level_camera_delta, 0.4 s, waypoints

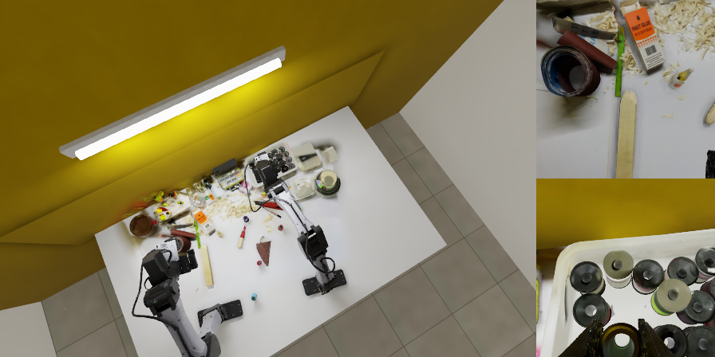R -30 1177 390, -23 71 66, 94 -1 35, 21. L -330 1017 -16, -8 90 43, 96 -4 26, 94. Camera 1314, 0 96 27, 100 0 0

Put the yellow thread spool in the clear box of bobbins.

R499497507502498501489 L500500500
